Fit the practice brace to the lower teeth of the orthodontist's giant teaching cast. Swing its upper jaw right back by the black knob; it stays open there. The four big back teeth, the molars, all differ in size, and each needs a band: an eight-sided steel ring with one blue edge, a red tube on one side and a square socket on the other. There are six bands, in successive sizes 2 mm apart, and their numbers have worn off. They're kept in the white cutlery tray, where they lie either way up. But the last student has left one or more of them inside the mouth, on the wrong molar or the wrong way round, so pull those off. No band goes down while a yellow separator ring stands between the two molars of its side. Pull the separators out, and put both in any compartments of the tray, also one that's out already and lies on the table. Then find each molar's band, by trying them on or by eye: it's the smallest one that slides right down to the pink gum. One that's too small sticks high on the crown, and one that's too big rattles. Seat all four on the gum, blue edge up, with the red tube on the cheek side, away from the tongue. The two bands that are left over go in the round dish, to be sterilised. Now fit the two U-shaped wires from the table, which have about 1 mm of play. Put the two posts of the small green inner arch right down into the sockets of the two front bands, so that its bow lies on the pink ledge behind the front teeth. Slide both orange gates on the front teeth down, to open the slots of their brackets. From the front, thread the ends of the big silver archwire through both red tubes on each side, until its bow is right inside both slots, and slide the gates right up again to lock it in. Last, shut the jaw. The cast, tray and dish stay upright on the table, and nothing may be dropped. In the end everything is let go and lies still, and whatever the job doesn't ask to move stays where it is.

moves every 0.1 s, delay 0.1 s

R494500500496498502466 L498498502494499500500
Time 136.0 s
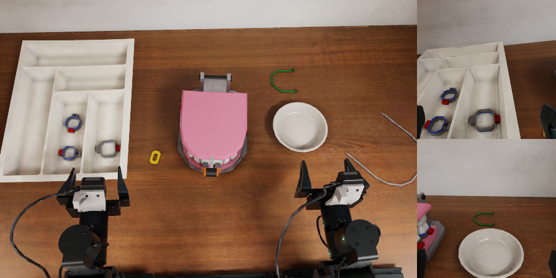C569 R565679308494512599600497506085 L441684302490515598599513508093

R488499500492496503466 L495497504488498500500
R473495500481492507484 L486483514474496499500
R462486499474490511500 L477466524465494499500
R447479500467492511500 L467449538461495497500
R439478502463495509500 L462440548462497495500
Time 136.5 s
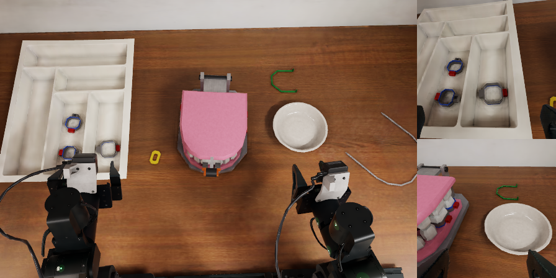C569 R551682306478545587597507521061 L434682307484559579599514510093

R434477504464502504500 L459435554468500492500
R434477506468509500500 L460434557475502491500
R432477508476515496500 L463441553484504491500
R431476510482519494500 L467444551491505492500
R435483510490521493500 L477460538496505494500
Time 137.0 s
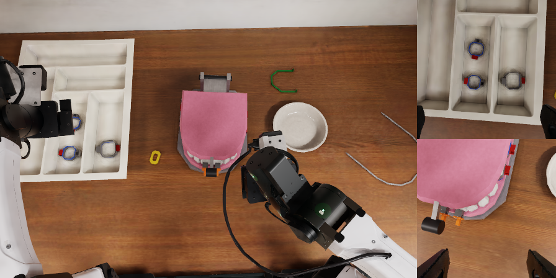C569 R521680303487586549598505518061 L416660326493591542599504510093

R438486511497521495500 L484473530501505496500
R459502510502518498500 L494485515502504498500
R476515510504514501500 L498491509503503499500
R492517508504509501500 L501496504502502499500
R497517506504505500500 L501497504
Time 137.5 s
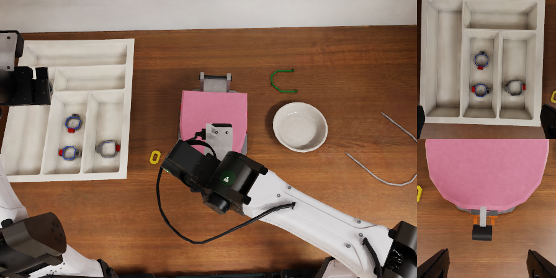C569 R504682306499589546600501501061 L411654332496591542600502507093

R501515502502503498500 L500498503
R501511502502502497500 L500497503
R500505502 L500499503
R500505502
R500505502
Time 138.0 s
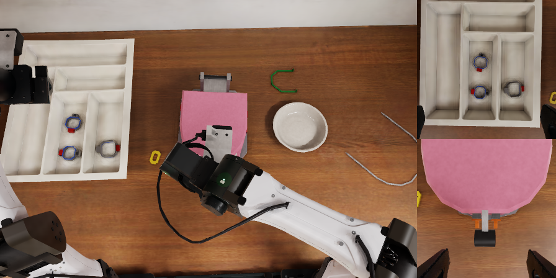C569 R504685306500588547600500499061 L412653333497590543600501506093

R500505502
R500504502
R500502501
hold
hold
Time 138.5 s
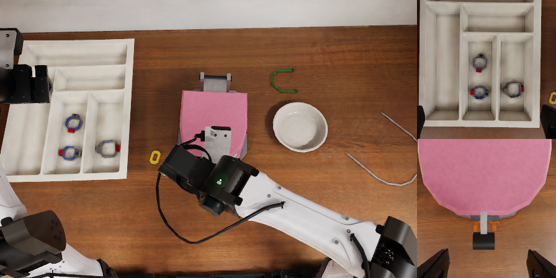C569 R504686306502588548600499498061 L412653333497590543600500506093

hold
hold
R500506502
R500512504
R500520504
R501524504499500500500
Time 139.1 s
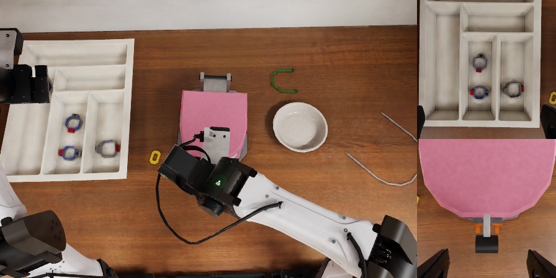C569 R503689307501587549600500498061 L412653333497590543600500506093

R501525503
R502525503
R502523503
R503523502
R503520502
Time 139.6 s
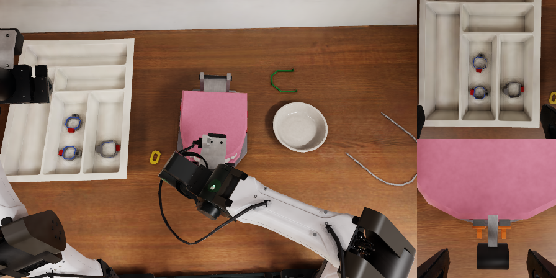C569 R502699307500587549600501498061 L412653333497590543600500506093

R504518502
R504511502
R504505502
R502501502
R502500502
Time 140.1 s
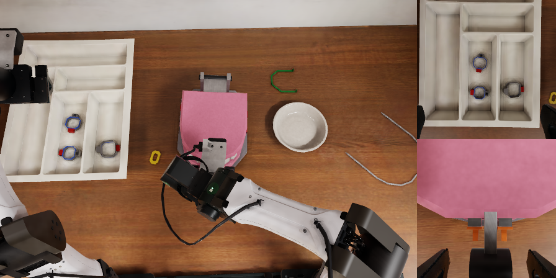C569 R503704308501587549600500498061 L412653333497590543600500506093

hold
hold
hold
hold
hold
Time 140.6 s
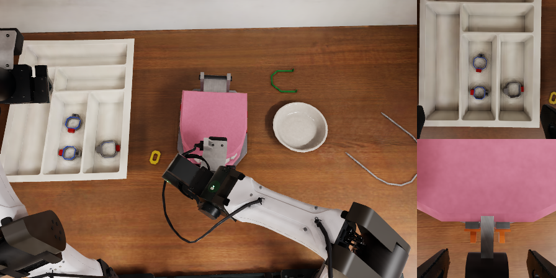C569 R503704308501588548600499499061 L412653333497590543600500506093

R500499500500500500460
R500499500500500500460
R500499501500500500479
R500499501500501500492
R500499500500501500492
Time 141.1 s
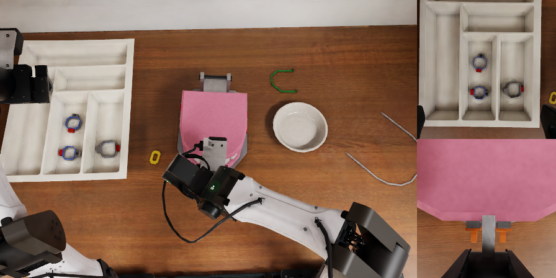C569 R503704308501588548600499499027 L412653333497590543600500506093

R500499501500500500492
R500492500501500500490
R500485500503501500490
R499466502507501500490
R499447503511501500490
R501430509516501501490
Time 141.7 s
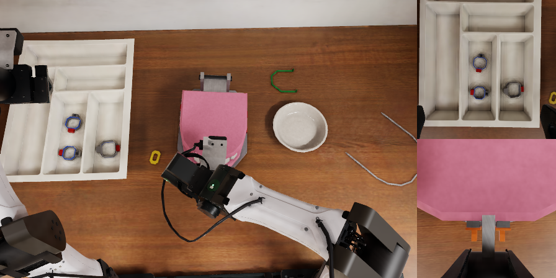C569 R503701308502588547600499498027 L412653333497590543600500506093

R501419513520501501490
R501414519522501501490
R502412524523501501490
R502412531524501501490
R503412535525500500490
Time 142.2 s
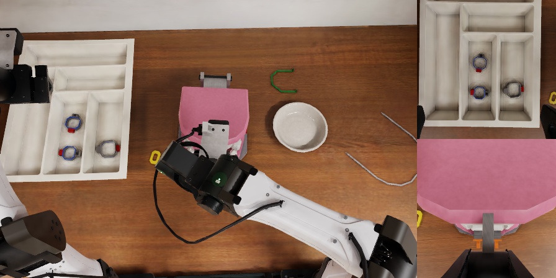C569 R503678312503581559600498498027 L412653333497590543600500506093

R503413541525500500490
R503414545525499500490
R503421551524499500490
R503429552522500500490
R503438554520500499490
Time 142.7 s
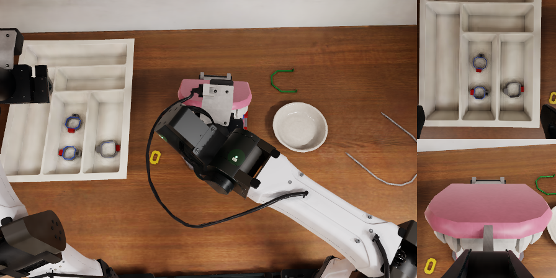C569 R504653329503564577600499498027 L412653333497590543600500506093

R502444556519500499490
R502453558518500499490
R502459559517500499490
R501468560516499499490
R501474560516499500490
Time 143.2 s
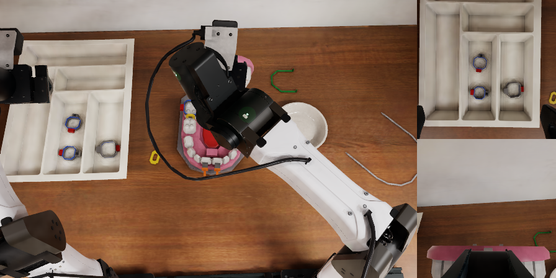C569 R505637355503545589600498497027 L412653333497590543600500506093

R501481560515499500490
R501487560514499500490
R500494561514499500490
R500500561513499500490
R499505558512499500490
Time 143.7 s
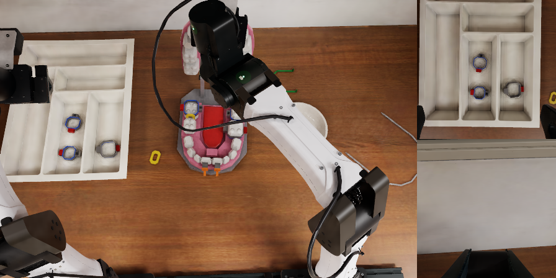C569 R506634381504525597600498497027 L412653333497590543600500506093

R499509555512499500490
R498508541509499500490
R498506528507499500490
R497502514504499500490
R497500507
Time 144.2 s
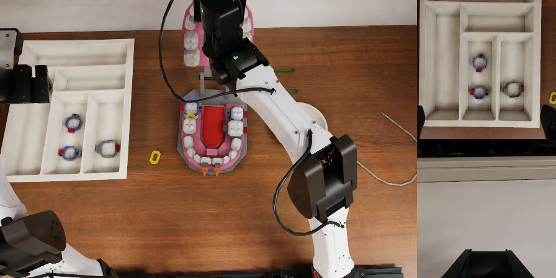C569 R507637397504512599600498497027 L412653333497590543600500506093

R497498503
R497498502
R497498502
R497498502
R497498502
R497498501
R497497500
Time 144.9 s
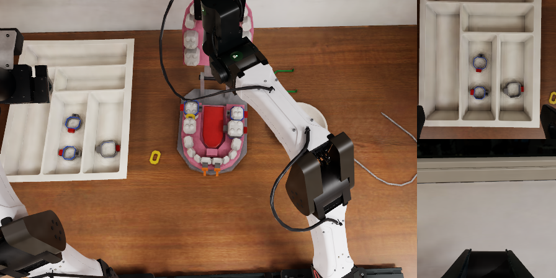C569 R507638398504512599600498497027 L412653333497590543600500506093

R498497499
R498497499
R498497499
R499497499
R500497499
R500497499
R500497499
R500497500
R500498500
R500497500
R500497500
R500498500
R500497500
R500498500500500501534
R500497500500500501534
R500500499500500500520
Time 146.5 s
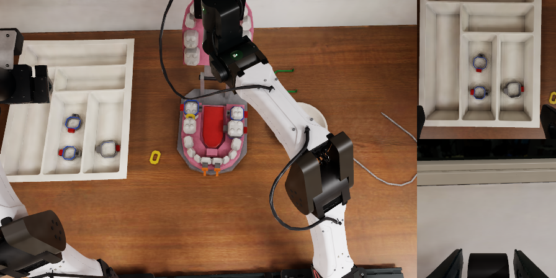C569 R507635398504510599600499497059 L412653333497590543600500506093

R500507499
R501508500
R501509500
R498508491
R496508483
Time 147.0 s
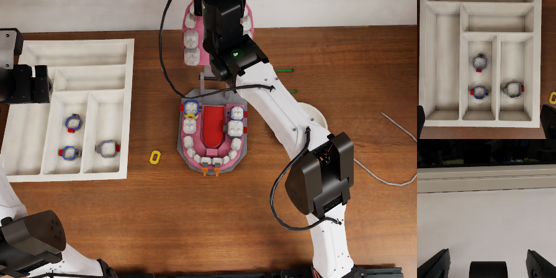C569 R507637399504511599600498497060 L412653333497590543600500506093

R496501464497499500500
R496493446497498501500
R496506436489496502500
R499517433483495504500
R499531433476494507500
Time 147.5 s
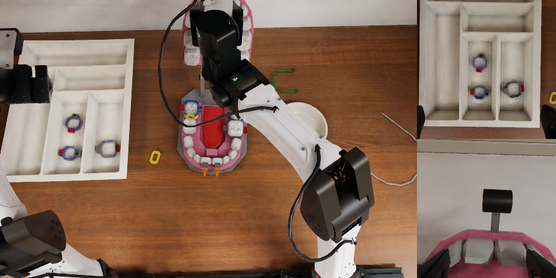C569 R505646379500527596600493502060 L412653333497590543600500506093

R497538435473494510500
R495543437471497512500
R493545437469499512500
R492545437468502511500
R492545437467505509500
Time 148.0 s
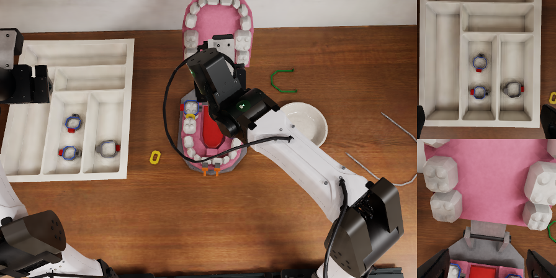C569 R506674349497573568600496509060 L412653333497590543600500506093

R492540443470508507500
R490536450473510505500
R489525467481509504500
R489519479486508504500
R492508490493506504500
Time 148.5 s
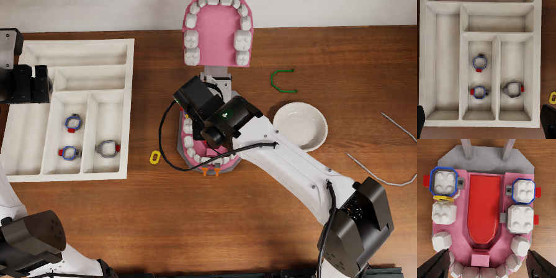C569 R506688332502591542600497502060 L412653333497590543600500506093

R493500497498504503500
R494497499500503502500
R496497500
R497498500
R497498500
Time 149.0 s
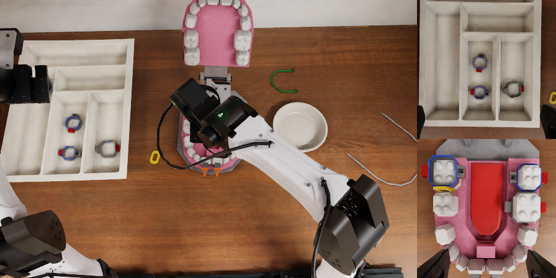C569 R505688331501592540600499499060 L412653333497590543600500506093

R497499500
hold
hold
hold
hold
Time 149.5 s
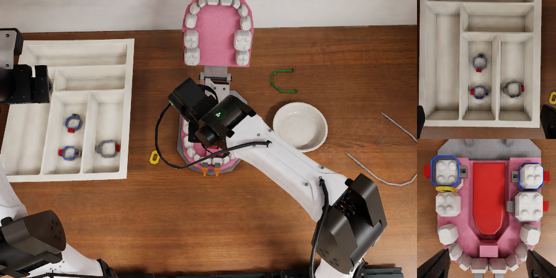C569 R504688331501592540600500498060 L412653333497590543600500506093

R504500504498495498472 L506504499498501499460
R508501506496490497472 L512509499497502499460
R513502512492476494487 L524522496494503498471
R520504517489464492500 L536536493490504497488
R523505521487451492500 L550545489488505496494
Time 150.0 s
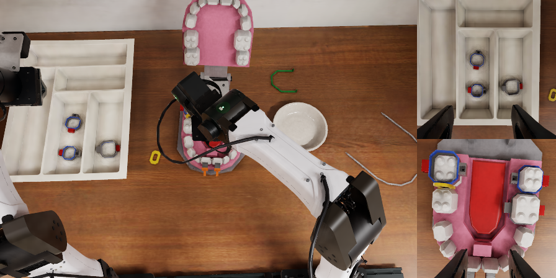C569 R507688334500594534599495513033 L416661333500593536600499502042

R522506520487442494500 L556545486488505497500
R519507519489436498500 L558546484488505499500
R517506519491433502500 L558548484488506500500
R516506518495432506500 L556550483488506502500
R516506519498431511500 L555550483488506503500
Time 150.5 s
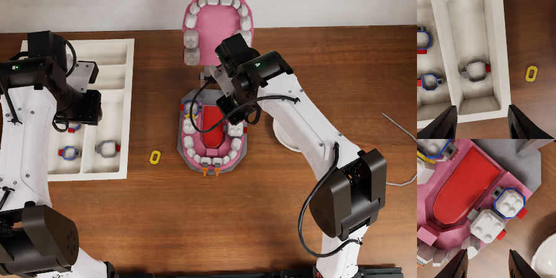C569 R518691343489598514568497573033 L441683329507598517599495490042

R517511518502433514500 L554552483488506504500
R517515519506435518500 L553556484487507505500
R512523513506451516500 L543558484488505505500
R507528508506467513500 L534555485490504505500
R501526502505481509500 L520547487494502504500
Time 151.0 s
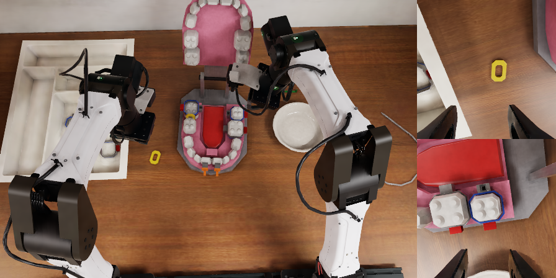C569 R526698351470595503512500599033 L462703325504600504597497477042

R501526496501489506500 L513542489496501503500
R500519493498493504500 L507535489496500503500
R501511495498496504500 L505530489496501502500
R501508496498498504500 L504520490497500502500
R501507496498499503500 L502512491
